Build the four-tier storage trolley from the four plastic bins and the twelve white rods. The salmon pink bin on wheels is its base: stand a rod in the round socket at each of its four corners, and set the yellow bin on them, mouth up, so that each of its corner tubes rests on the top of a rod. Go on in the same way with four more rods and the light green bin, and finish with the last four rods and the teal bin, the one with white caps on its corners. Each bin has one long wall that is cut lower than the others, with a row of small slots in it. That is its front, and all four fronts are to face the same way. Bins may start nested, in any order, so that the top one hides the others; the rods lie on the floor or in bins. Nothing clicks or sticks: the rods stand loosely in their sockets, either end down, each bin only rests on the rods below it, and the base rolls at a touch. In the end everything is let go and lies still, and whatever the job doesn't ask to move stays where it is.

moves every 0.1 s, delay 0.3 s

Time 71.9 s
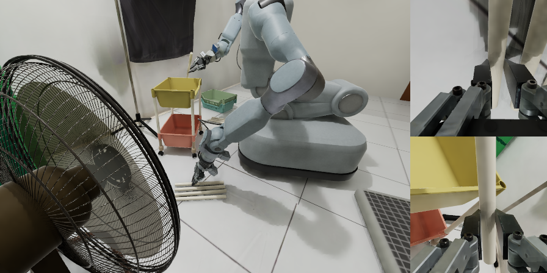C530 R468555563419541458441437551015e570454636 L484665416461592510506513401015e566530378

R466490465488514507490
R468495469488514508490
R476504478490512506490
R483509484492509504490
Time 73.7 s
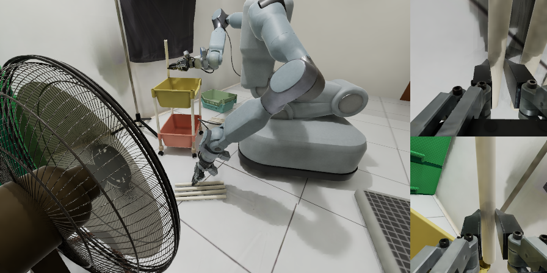C530 R440548547402515486480451585015e529480628 L484665416461592510506513401015e566530378

R500501500494501498490
R500500502489501498490
R499499506486502498490
R498499508484503497490
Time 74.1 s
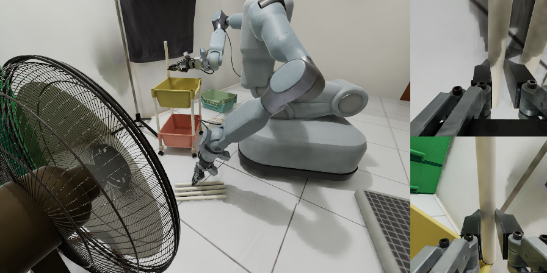C530 R440549547402515486480453586015e530482629 L484665416461592510506513401015e566530378

R498500509484503497490
R498500509486502498490
R498501508489502498490
R498502507490502498490e503498501
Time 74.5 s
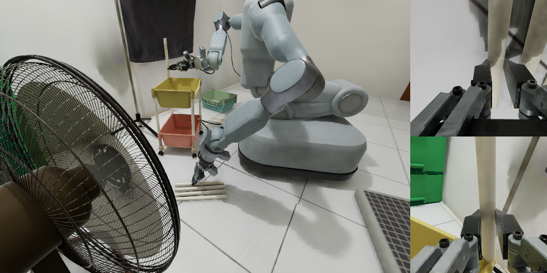C530 R440549548402516486482469593015e533484631 L484665416461592510506513401015e566530378

R499502505490501499490e502499501
R499503506491501499490
R499504507492502498490
R499502504496501499490
